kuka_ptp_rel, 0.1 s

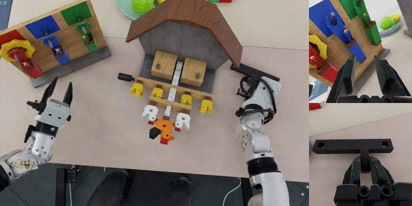R joints -41 -62 39 20 82 12 -28, 398 -315 46, 81 -28 -51, -33 -94 0, 14. L joints -53 93 -80 -28 -52 -12 42, 338 188 140, 98 -15 -10, -18 -86 -49, 30. Camera 141 -49 820, 24 2 -97, 7 -100 0

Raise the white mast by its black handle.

R: GRIP(0.0)
L: PTP_REL {A1 -1.02, A2 -2.03, A3 -0.50, A4 0.38, A5 3.15, A6 3.32, A7 -0.34}
L: GRIP(31.5)
